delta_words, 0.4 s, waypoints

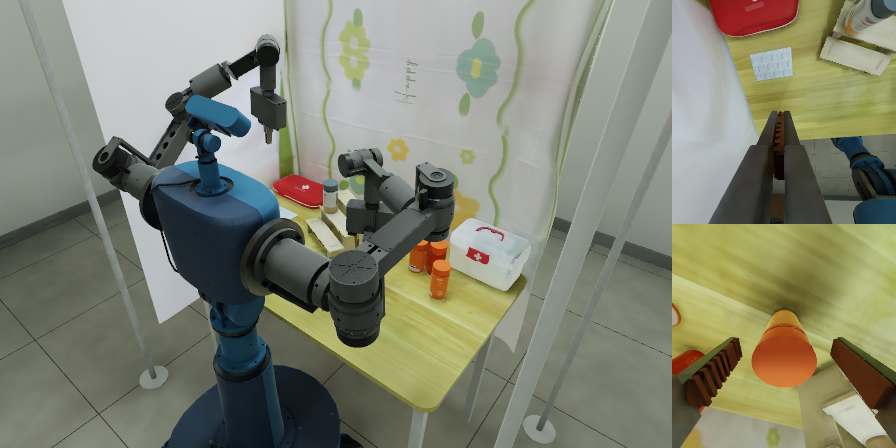R 98 823 1071, 0 100 0, -96 0 26, 68. L -213 608 1362, -8 100 6, 65 9 -75, 0. Camera 940, 0 56 83, 100 0 0

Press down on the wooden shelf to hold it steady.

R left 16 up 44 near 17 tipaway 13 cw 12 tipright 8 open 1 L right 74 down 113 near 72 tipaway 5 cw 9 tipright 5
